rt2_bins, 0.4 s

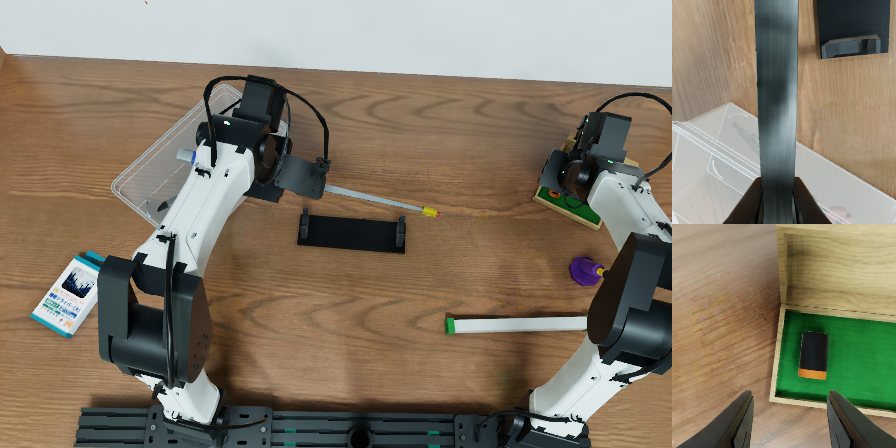R 464 -366 99, 51 -18 -84, -36 -93 -2, 35. L 400 164 172, 34 -8 -94, -92 19 -35, 14. Camera -23 57 933, 41 0 -91, 4 -100 2

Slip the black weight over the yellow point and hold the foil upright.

0 132 125 116 128 130 121 156 128 128 128 128 128 128 255
